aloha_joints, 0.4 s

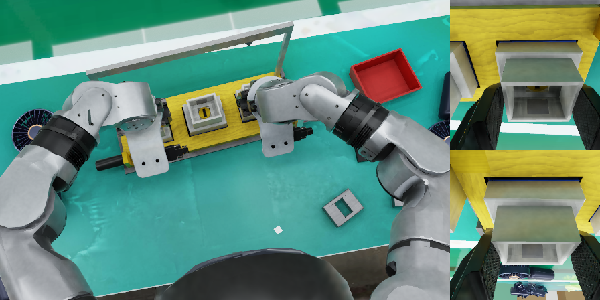R joints -66 -37 56 18 -64 -43 56, 352 -86 55, 42 4 -91, -8 100 1, 50. L joints -84 41 -82 32 32 -45 -58, 329 105 54, 16 2 -99, -8 100 0, 49. Camera 98 16 731, 24 -4 -97, -17 -99 0
[-1.461, 0.712, -1.427, 0.554, 0.563, -0.778, -1.010, 0.60, -1.156, -0.645, 0.969, 0.315, -1.120, -0.747, 0.976, 0.60]

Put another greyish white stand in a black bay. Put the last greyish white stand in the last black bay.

[-1.463, 0.710, -1.428, 0.553, 0.565, -0.781, -1.009, 0.91, -1.154, -0.646, 0.973, 0.312, -1.121, -0.746, 0.976, 0.91]
